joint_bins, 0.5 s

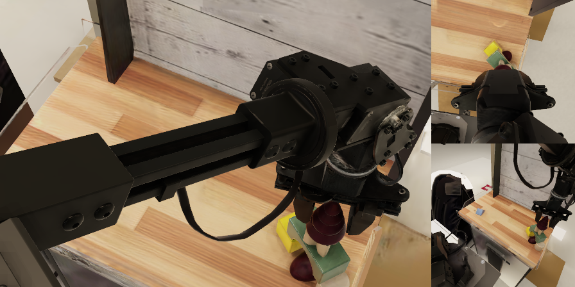R joints -28 3 23 2 63 -40, 259 -130 119, 0 0 -100, 19 -98 0, 31. Camera 11 -144 601, 47 23 -85, 44 -90 0

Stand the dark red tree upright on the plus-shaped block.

126 111 102 126 171 128 255
